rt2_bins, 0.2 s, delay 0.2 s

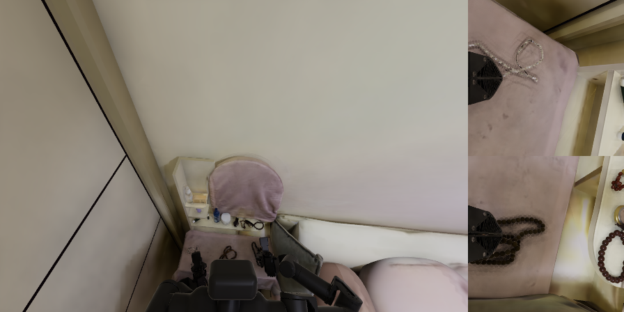R 345 -184 51, 46 11 -88, 24 -97 0, 3. L 286 203 38, 64 23 -73, 34 -94 0, 0. Camera -56 3 1339, 69 3 -72, 8 -100 4

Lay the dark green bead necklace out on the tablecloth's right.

0 129 128 123 128 128 128 255 126 128 124 128 128 128 255
